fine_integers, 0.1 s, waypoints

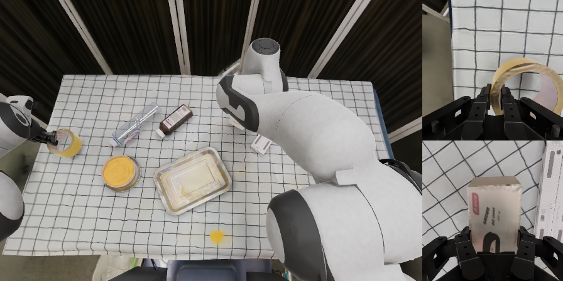R 674 -121 87, 1 0 -100, -53 -85 0, 53. L 512 588 74, 2 -1 -100, 4 -100 2, 13. Camera 235 3 863, 37 0 -93, 4 -100 1
67407,-12104,8710,-30178,8716,-115,5310,51231,58788,7399,31255,577,362,1285

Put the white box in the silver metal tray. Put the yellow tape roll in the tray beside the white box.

63922,-10725,12793,-30955,5362,-25,1283,50580,58051,12880,31372,551,-7,32
